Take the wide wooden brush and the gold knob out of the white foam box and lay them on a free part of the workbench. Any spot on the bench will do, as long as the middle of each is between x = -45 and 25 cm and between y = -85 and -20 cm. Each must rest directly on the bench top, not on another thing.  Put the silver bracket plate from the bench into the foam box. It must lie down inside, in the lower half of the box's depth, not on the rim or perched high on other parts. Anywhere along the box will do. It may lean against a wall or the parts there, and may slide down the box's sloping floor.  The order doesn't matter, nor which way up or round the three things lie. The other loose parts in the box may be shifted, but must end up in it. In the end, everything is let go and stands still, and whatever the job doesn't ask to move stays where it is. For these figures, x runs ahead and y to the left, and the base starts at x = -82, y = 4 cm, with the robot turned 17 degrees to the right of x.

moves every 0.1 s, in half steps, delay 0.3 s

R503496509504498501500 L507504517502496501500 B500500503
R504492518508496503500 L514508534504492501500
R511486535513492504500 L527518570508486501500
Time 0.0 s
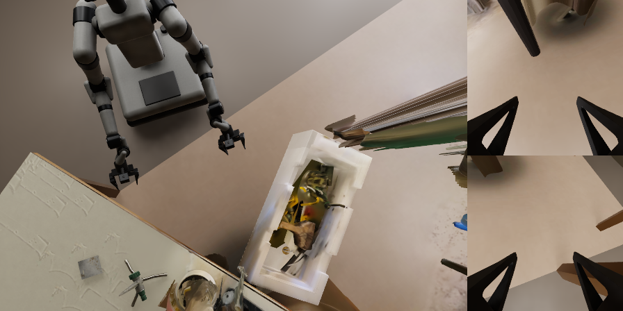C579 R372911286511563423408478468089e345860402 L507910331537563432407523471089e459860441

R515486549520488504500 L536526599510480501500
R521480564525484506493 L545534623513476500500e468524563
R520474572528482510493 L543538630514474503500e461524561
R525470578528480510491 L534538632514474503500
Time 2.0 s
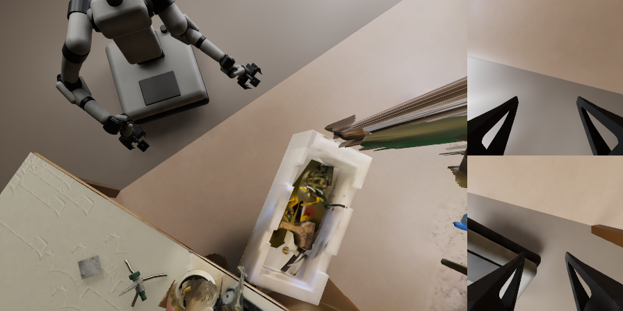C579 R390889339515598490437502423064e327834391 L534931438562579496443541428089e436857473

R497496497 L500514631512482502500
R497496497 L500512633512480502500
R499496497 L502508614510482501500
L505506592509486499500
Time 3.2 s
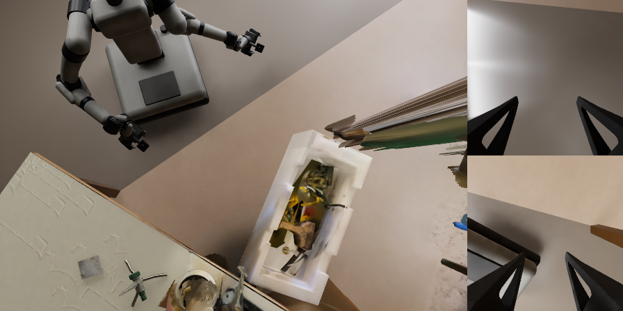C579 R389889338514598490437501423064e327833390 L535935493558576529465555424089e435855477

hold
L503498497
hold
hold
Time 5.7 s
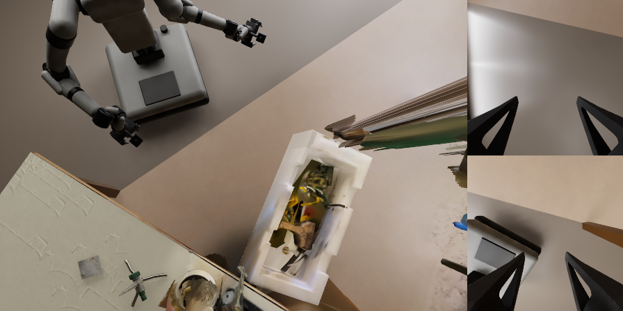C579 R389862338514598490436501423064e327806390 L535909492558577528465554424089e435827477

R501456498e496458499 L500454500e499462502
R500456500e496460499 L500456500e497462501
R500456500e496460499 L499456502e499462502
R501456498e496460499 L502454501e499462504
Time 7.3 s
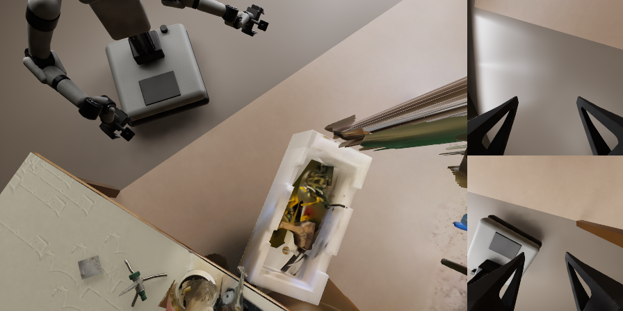C579 R389834338514598490436501423064e327778390 L535881492557577528465554424089e435799477

R501456498e496460499 L502454501e499462504
R500456500e496460499 L502454501e499462502
R500456500e496458499 L500454500e497462501
R500456500e496458499 L500454500e497462503
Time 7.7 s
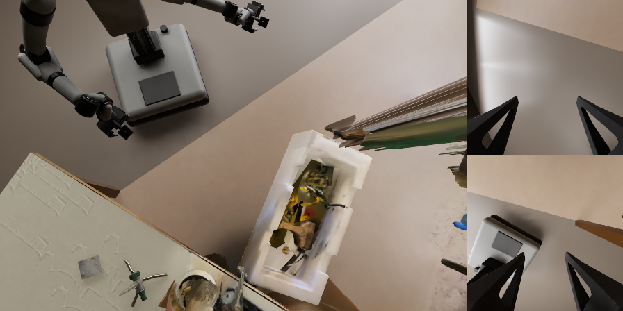C579 R389827338514598490436501423064e327771390 L535874492557577528465554424089e435792477

R501456498e499458497 L502454501e499462504
R500456500e496458499 L502454501e499462502
R500456500e496460499 L500454500e499462502
R500456500e496458499 L502454501e499462504
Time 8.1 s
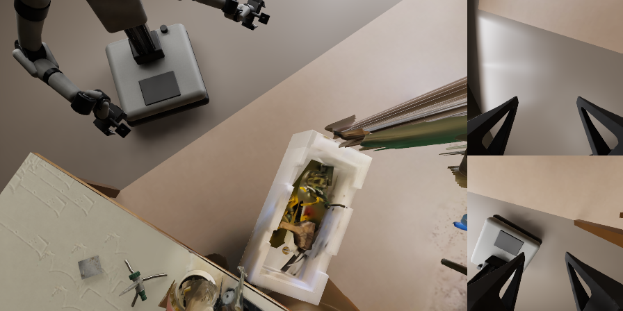C579 R389820338514598490436501423064e327764390 L535867492557577528465554424089e435785477

R501456498e497458497 L502454501e499462504
R501456498e496458499 L502454501e499462502
R500456500e496460499 L500454500e497462501
R500456500e496460499 L500454500e497462501
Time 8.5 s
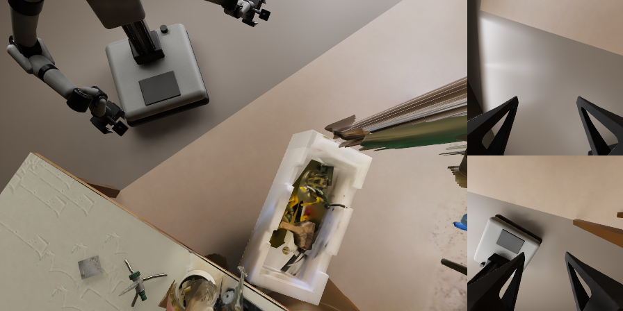C579 R389813338514598490436501423064e327757390 L535860492557577528465554424089e435778477

R500456500e496458499 L500456500e499462502
R500456500e498458499 L500456500e499462502
R500456500e496458499 L502454501e499462504
R500456500e496458499 L502454501e499462504
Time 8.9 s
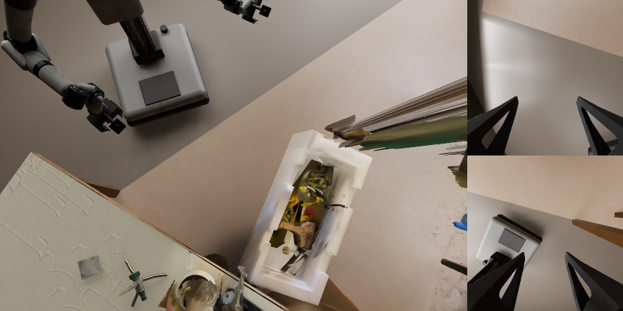C579 R389806338514598490436501423064e327750390 L535853492557577528465554424089e435771477

R501456498e496458499 L502454501e499462502
R501456498e496458499 L500454500e497462501
R500456500e496460499 L502454501e499462504
R500456500e496460499 L502454501e499462504
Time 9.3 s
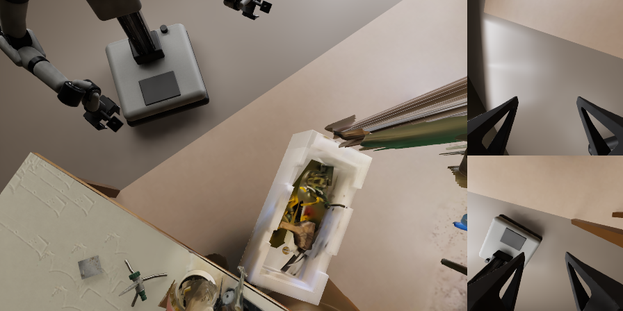C579 R389799338514598490436501423064e327743390 L535846492557577528465554424089e435764477

R500456500e496460499 L502454501e499462502
R502468501e498472499 L500466500e497474501
R502482501e498486499 L502480501e499488502
R500494500e498496499 L499492502e499498502
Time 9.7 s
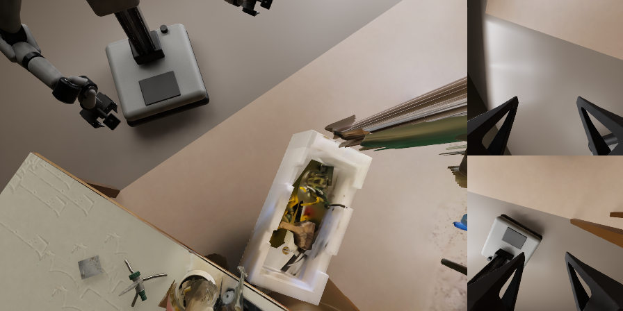C579 R389792338514598490436501423064e327736390 L535839492557577528465554424089e435758477

Re498498499 L500496500e499500502
Re498500499 L500496500e499502502
Re498500499 L499496502e499502504
L502494501
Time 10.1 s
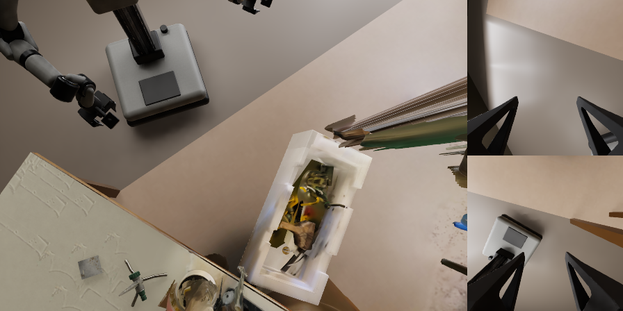C579 R389789338514598490436501423064e327733390 L535836492557577528464554424089e435755477

L502494501
hold
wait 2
B505501501
B509502503
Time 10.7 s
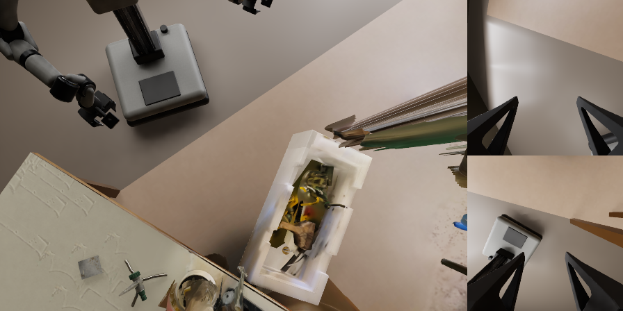C579 R389789338514598490436501423064e327733390 L535836491558577527465554424089e435755476

B514503505
B517503506
B518504506
B519504506
B519504506
B519504505
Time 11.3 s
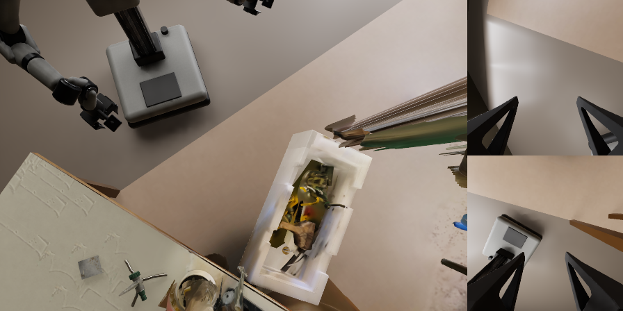C579 R392789335514598490437501422064e329733387 L536836490557577528465554423089e436755474

B519504505
B519504506
B519504506
B518504506
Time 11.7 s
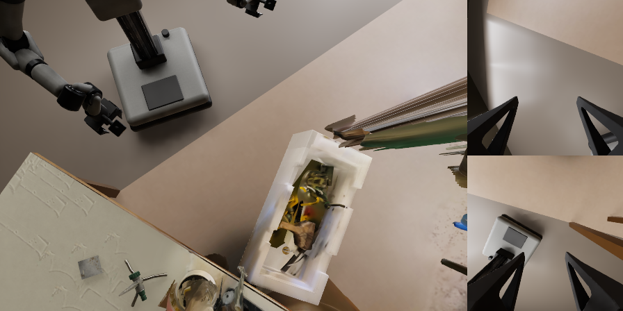C579 R395789331514598490438501421064e332733382 L538836487557577529466554423089e438755470

B518504506
B518504506
B519504506
B519504506
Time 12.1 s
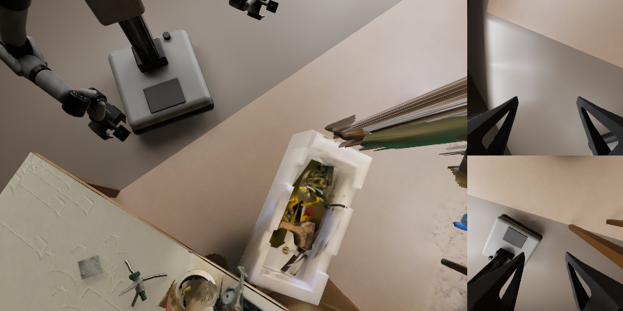C579 R399789326514598490439501421064e336733377 L540836485557577529467554422089e441755467

B519504506
B519504506
B518504505
B518504506
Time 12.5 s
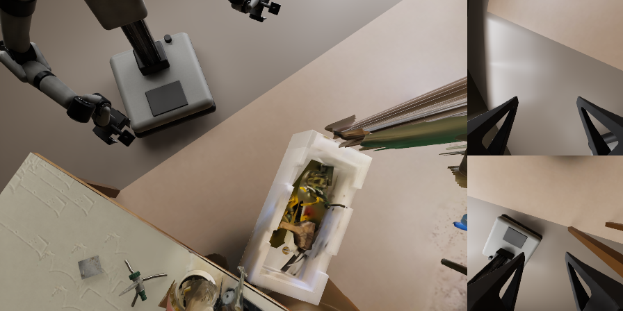C579 R403789322514598490440501420064e339733372 L542836482556577530468554422089e443755463

B518504506
B519504506
B519504506
B519504505
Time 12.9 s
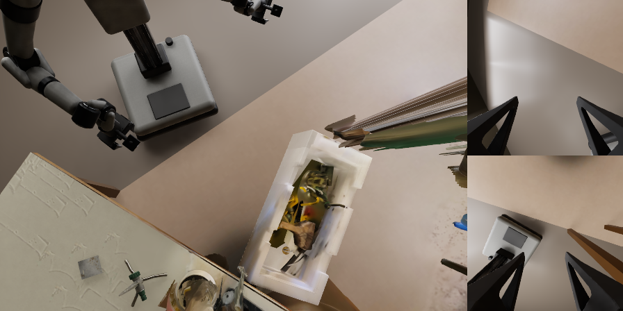C579 R407789318514598490441501419064e342733367 L544836480556577531469554422089e445755459

B519504505
B519504506
B519504506
B519504506
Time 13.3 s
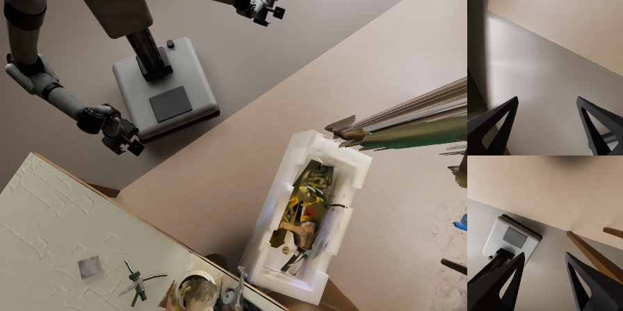C579 R412789314515598491442501419064e346733362 L546836477555577531470554421089e447755456

B518504506
B518504506
B518504506
B519504505
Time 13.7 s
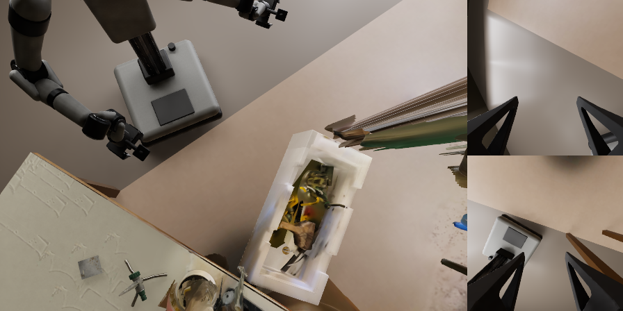C579 R416789310515598491443501418064e349733357 L548836475555577532471554421089e450755452

B519504505
B519504506
B519504506
B518504506
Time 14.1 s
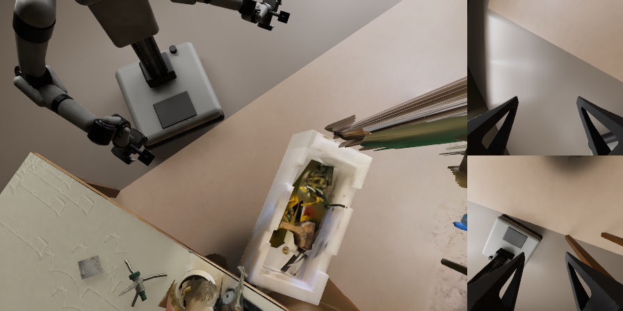C579 R420789306515598491444501417064e353733352 L550836473555577533472554421089e452755448

B518504506
B518504506
B519504506
B519504506
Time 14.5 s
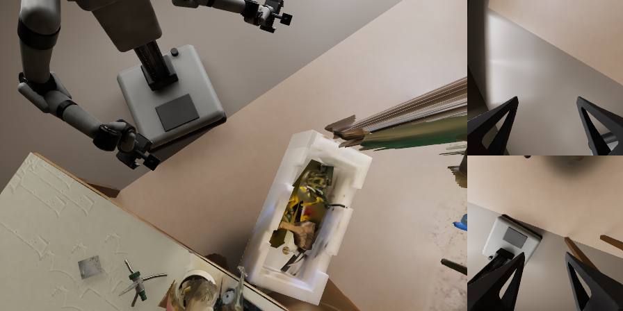C579 R424789302515598491445501416064e357733347 L553836470554577533473554420089e455755445

B519504505
B519504505
B519504505
B519504506
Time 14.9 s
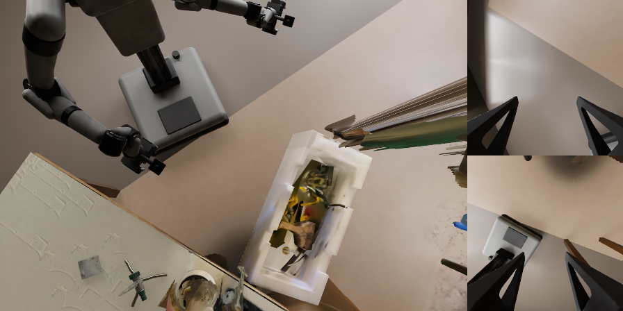C579 R428789298515598491446501416064e360733343 L555836468554577534474554420089e457755441

B519504506
B518504506
B518504506
B518504506
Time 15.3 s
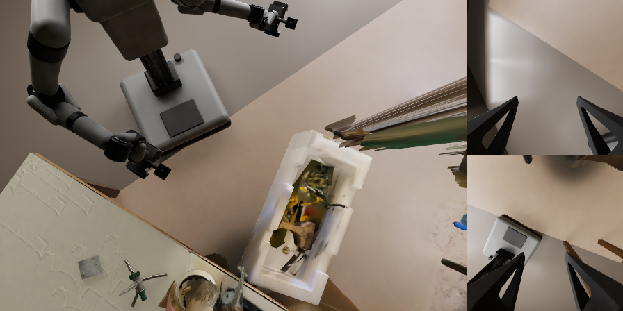C579 R433789294515598492447501415064e364733338 L557836465553577535475554420089e460755438

B519504506
B519504506
B519504506
B519504505
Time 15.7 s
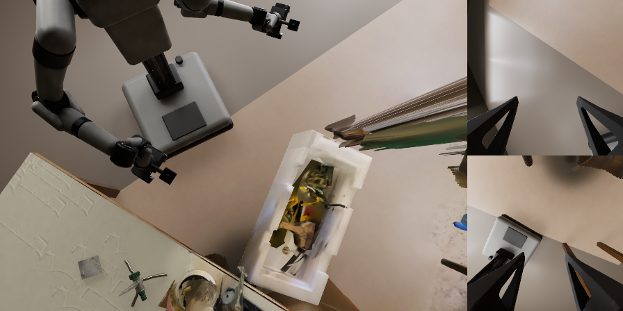C579 R437789290515598492448501415064e368733333 L559836463553577535476554419089e463755434

B519504505
B519504506
B519504506
B518504506
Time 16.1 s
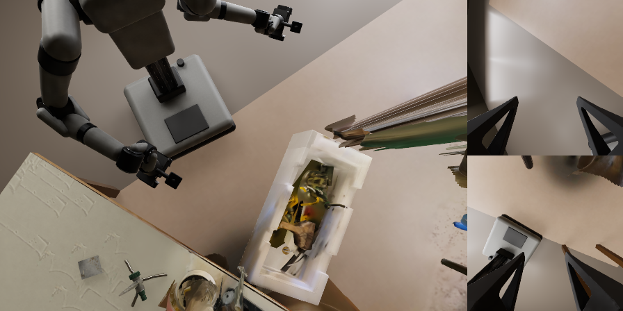C579 R442789287515598492449501414064e372733329 L562836461553577536477554419089e465755431

B518504506
B518504506
B519504506
B519504506
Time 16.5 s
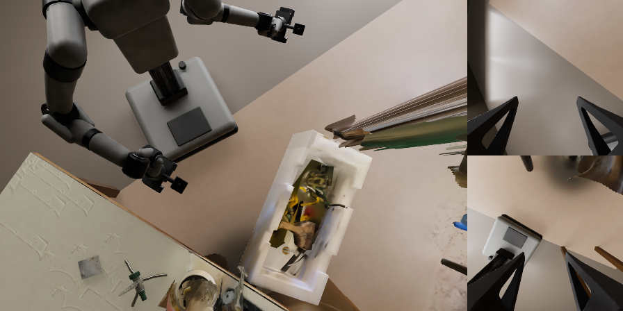C579 R446789283515598492450501413064e376733324 L564836459552577537478554419089e468755427

B519504506
B519504506
B519504506
B519504505
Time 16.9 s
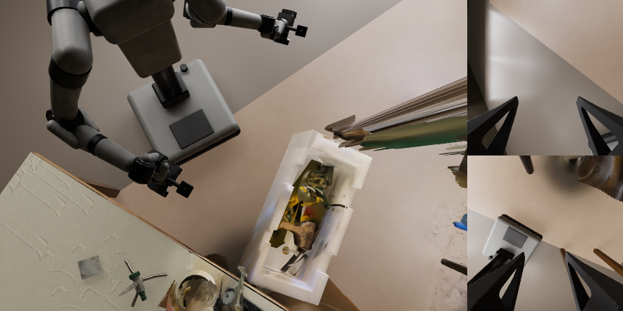C579 R451789279516598492451501413064e380733320 L566836457552577537479554418089e471755424

B519504505
B518504506
B518504506
B518504506
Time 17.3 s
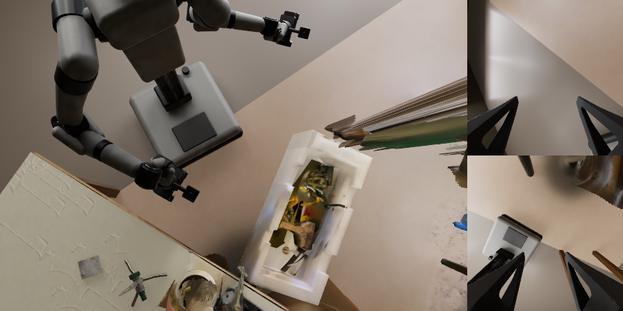C579 R455789276516598492452501412064e384733315 L569836454551577538480554418089e474755421

B519504506
B519504506
B519504506
B519504506
